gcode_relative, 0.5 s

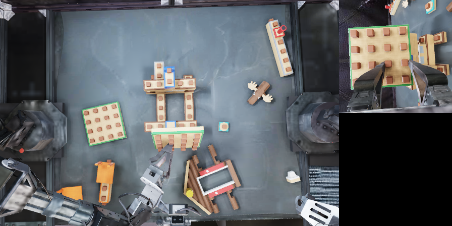R -218 -344 189, -1 0 -100, -51 -86 1, 57. L -65 21 172, 78 -54 -30, -36 0 -93, 45. Camera -8 15 856, 7 1 -100, -3 -100 -1

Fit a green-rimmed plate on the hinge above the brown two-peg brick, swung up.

T1 G91 G1 X0.0 Y0.0 Z0.0 A0.0 B0.0 C0.0 S58.3
T2 G91 G1 X-1.7 Y0.2 Z-1.1 A0.1 B-3.0 C0.1 S0.0
